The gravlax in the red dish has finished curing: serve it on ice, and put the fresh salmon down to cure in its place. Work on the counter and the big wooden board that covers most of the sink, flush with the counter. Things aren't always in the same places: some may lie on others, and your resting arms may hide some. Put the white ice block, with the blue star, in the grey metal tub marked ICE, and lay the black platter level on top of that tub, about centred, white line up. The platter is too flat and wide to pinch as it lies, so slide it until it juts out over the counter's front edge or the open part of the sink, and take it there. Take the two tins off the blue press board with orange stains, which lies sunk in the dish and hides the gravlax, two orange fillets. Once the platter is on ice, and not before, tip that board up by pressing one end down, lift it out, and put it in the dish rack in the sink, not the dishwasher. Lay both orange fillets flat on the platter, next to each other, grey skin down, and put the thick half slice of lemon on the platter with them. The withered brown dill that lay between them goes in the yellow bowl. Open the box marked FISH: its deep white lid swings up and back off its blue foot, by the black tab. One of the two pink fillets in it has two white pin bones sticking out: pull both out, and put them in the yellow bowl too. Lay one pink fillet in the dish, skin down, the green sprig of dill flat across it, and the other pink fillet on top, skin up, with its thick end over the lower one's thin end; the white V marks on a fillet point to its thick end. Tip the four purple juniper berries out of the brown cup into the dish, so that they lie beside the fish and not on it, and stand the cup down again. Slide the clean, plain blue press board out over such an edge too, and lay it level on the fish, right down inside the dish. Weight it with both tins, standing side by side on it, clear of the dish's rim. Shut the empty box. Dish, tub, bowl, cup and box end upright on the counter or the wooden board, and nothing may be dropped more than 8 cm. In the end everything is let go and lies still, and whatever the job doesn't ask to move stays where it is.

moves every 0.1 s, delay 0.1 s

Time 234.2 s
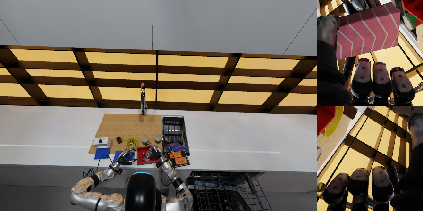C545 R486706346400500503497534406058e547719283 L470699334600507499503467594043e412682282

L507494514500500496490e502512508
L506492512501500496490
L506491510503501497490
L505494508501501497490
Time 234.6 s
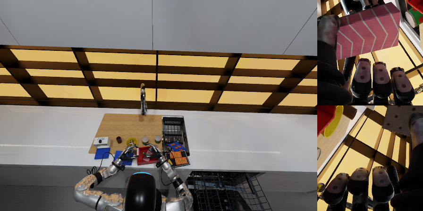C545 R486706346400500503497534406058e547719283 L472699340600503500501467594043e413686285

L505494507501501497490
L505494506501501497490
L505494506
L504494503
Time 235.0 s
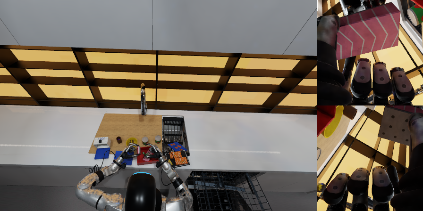C545 R486706346400500503497534406058e547719283 L473699342600502500501467594043e414687287

L503494501
L502494499
L502494499
L503494499
L503494499
L503494499
L502494499
L503493499
L503493498
L503494498
L503494498
L503494498
L503494498
L503494498
L503494498
L503494498
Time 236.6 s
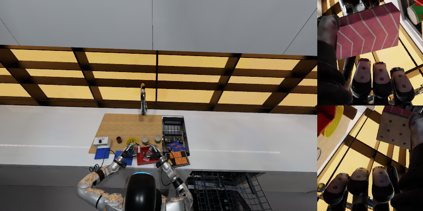C545 R486706346400500503497534406058e547719283 L474699343600502500501467594043e414687288

L502496499
L501498499
hold
hold
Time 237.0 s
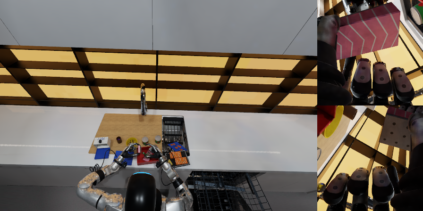C545 R486706346400500503497534406058e547719283 L474698343600501499501466594043e414687288

hold
R494502501499498500500
R489504502499496499500
R487505503499495498500
R490504502500496498500
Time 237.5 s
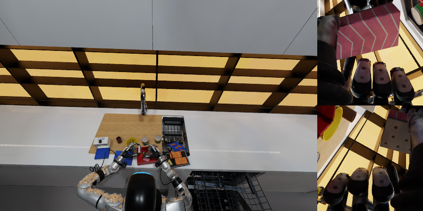C545 R484706346400501501500533406059e546720284 L474698343600501499501466594043e414687288

R491502501
R491501500
R491500500
R491501501
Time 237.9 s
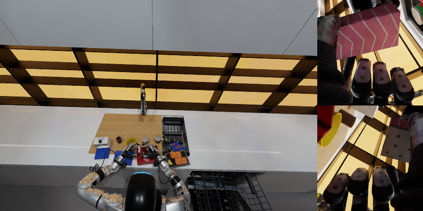C545 R480707346400501498503533406059e544720286 L474698343600500499501466594043e414687288

R491501501
R494500501
R497500501
hold
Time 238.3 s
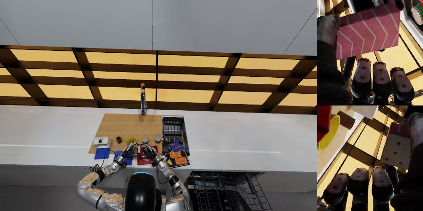C545 R478708346400501498503533406059e543720287 L474698343600500499501466594043e414687288

R499499501500500500469
R499499501500500500469
R499499501500500500487
R499499501500500500489
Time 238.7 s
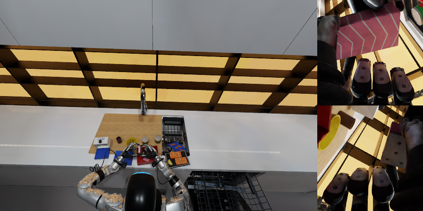C545 R478708346400501498502533406044e543720287 L474698343600501499502466594043e414687288

R499499501500500500489
R500499501500500499489
hold
hold
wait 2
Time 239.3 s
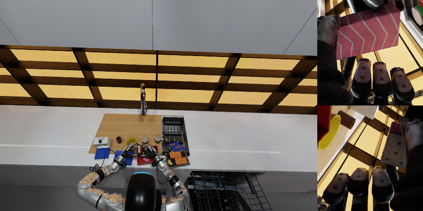C545 R478707346400502498502533406043e543720287 L474698343600500499501466594043e414687288

hold
hold
hold
L501500500500501500522
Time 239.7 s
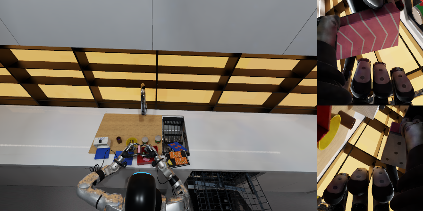C545 R478707346400502498503533406043e543720287 L474697343600500499501466594043e414687288

L501500500500501500522
L501500499500501500512
R500498499
R500498499
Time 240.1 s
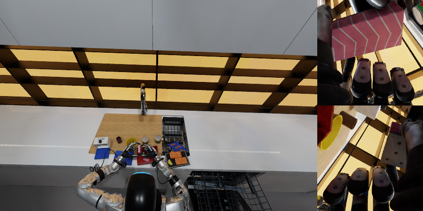C545 R478708347400503498503532405043e543720287 L474697343600500498502466594058e415687288

hold
hold
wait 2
L488501500
L476502501
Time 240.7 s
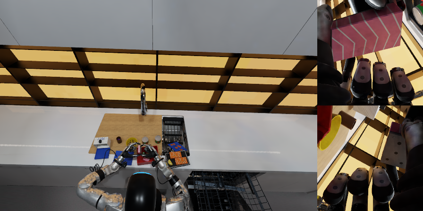C545 R478708347400503498503533406043e543720287 L474697342600500498502466594058e414687288

L468501502
L467501502
R503503501503497493490 L478501501
R505506503507494486490 L489501501
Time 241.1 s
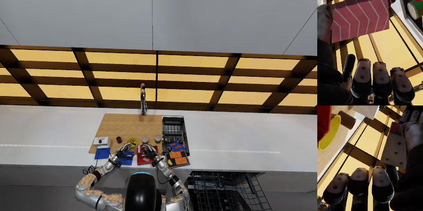C545 R478707346400503497504533406043e543719288 L465697343600500497503466594058e413687286

R506508505509492481490 L496501501
R506510505508492480490 L497502501
R506511504508492480490 L497502501
R507511505508492480490 L497502501
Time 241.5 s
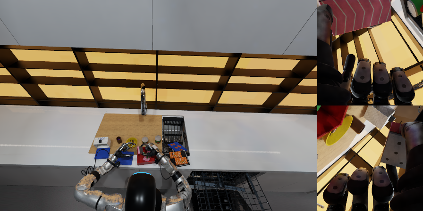C545 R480709348404525490520541411043e547715292 L464697343600500497503465594058e413686285

R507510505508492480490 L497503501
R508510506508492480490 L498502501
R508510506508492480490 L499501501
R509510507508493480490
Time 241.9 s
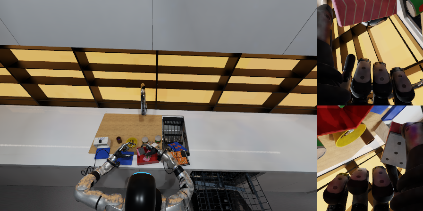C545 R482711349414549483540543419043e549709297 L463697343600500497502466594058e413686285

R509510507508493479490
R510510508509493479490
R510510508509493480490
R511510508508493480490
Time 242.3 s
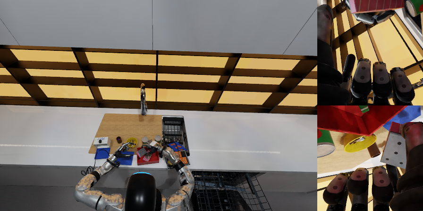C545 R484714350431570482559539429043e549703301 L463697343600500497502466594058e413686285

R511509508508494480490
R511508509509494480490
R511508509509494480490
R511508510509494480490
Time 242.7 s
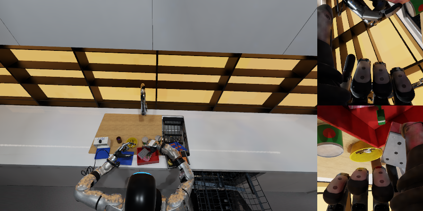C545 R486717351452586484575530441043e548698305 L463697343600500498502466594058e413686285

R511508510509494480490
R511507509509494480490
R511507509509494480490
R510506509508494481490
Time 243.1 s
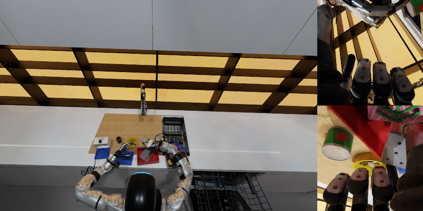C545 R488720353476597491587517453043e545693309 L463698343600500498502466594058e413686285

R508504508506497487490
R507504507504500492490
R506504507503501494490
R505504507503500494490
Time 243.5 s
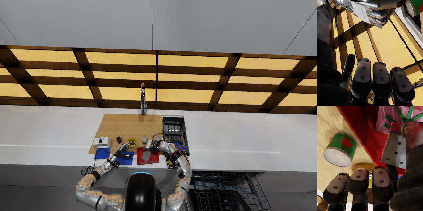C545 R490722353493600496591505460043e543690310 L463698343600500498502466594058e413686285

R504504507503500494490
R504502507503501496490
R503499507502501498490
R502497507
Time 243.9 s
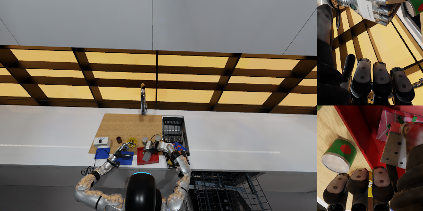C545 R490725353500600499593500463043e542690311 L463698343600500498502466594058e413686285

R502496506
R502496506501503501490
R501495506501503502490
R502495506501503502490
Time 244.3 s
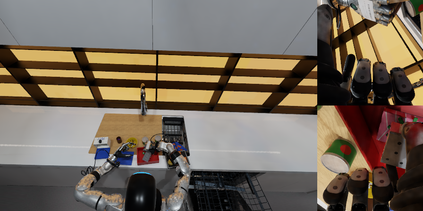C545 R490725354501600499593499463043e542690311 L463697343600500498502466594058e413686285

R502495506501503501490
R502496506501503501490
R502496506501503501490
R502496506501503501490
R502496506501503501490
R502496506501503501490
R502496506500503501490
R502496506500503501490
R503496506500504501490
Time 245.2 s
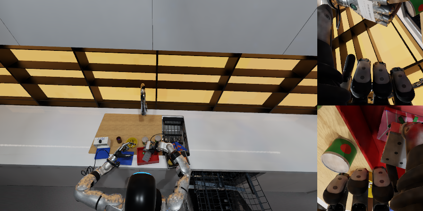C545 R490725354501600499593499463043e542690311 L463697343600500498502466594058e413686285

R502495505501503502490
R501495505501503502490
R501495506501503502490
R502495506500503502490
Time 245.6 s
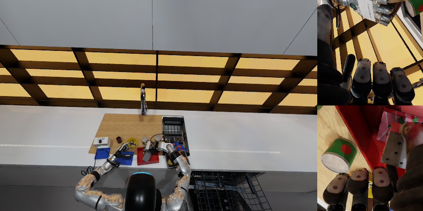C545 R490725354501600499593499464043e542690311 L463697343600500498502466594058e413686285

R502496506500503501490
R502496506500503501490
R501495506501503502490
R501495506501503502490
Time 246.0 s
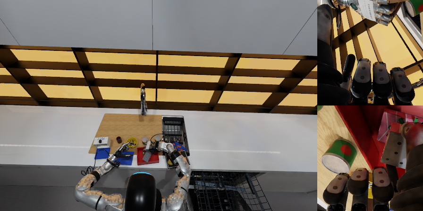C545 R491725354501600499593499463043e542690311 L463697343600500498502466594058e413686285

R501495505501503502490
R502495506501503501490
R502495506501503501490
R502496506500503501490
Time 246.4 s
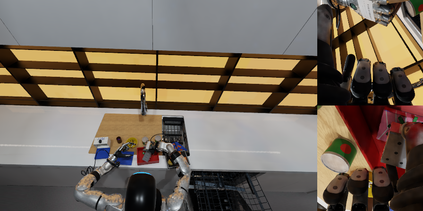C545 R490725354500600500593500464043e542690311 L463697343600500498502466594058e413686285

R502496506500503501490
R504494511501505502490 L494506504497492500500
R505491516502507502490 L487511509494485501500
R504497516502507502490 L485515511492481501500
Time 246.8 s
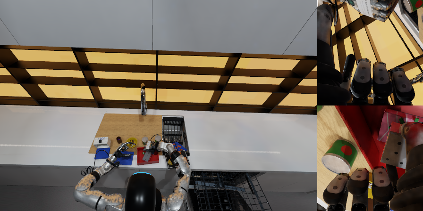C545 R491725354500600499593499462043e542690311 L461698344600500504496468595058e413686285

R504504514502506502490 L487516511492481501500
R503509511502505502490 L487516511491480501500
R504512508501504501490 L486517510491480502500
R503507507501504501490 L486517510491480502500
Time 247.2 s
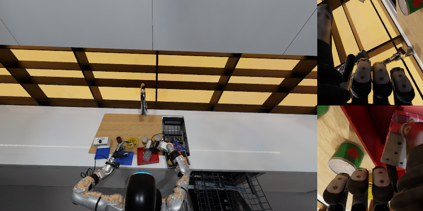C545 R491728357499600501591501459043e541690311 L455703348596503528473476593058e412684282

R503501507501503501490 L485516511491479501500
R503498506501503501519 L485516511491479501500
R503497505500503500519 L484516512492480501500
R503497505500503500510 L484516512492480501500
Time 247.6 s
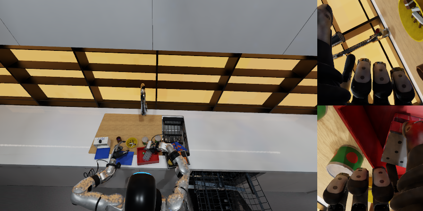C545 R491729357499600501591502459050e541691311 L450708353585508552450484585058e412684282

R503497506500503501500 L485516511491480501500
R502482505500503501500 L485515511491479501500
R502468505501503501500 L486515511492480501500
R503459503501503502500 L485514512492480502500
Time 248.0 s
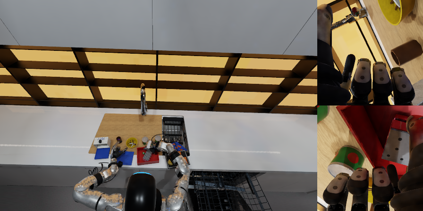C545 R492726357500600501591500459055e542690311 L443714357567516572428493569058e413685286

R504458501500503504500 L484514512492480502500
R514469490498507509500 L484513512492480502500
R521480480497510514500 L484512511493480502500
R517488481498509513500 L487508508495485502500
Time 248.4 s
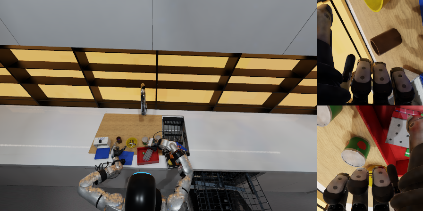C545 R496717355496600500589504455055e546687309 L439718361551524583415498553058e416688290

R514486480499507514500 L487507508495486502500e507510509
R519486479499509515500 L487508509495485502500e509512511
R519488483499509514500 L489506509496487501500
R517486482499509515500 L487505509496486502500
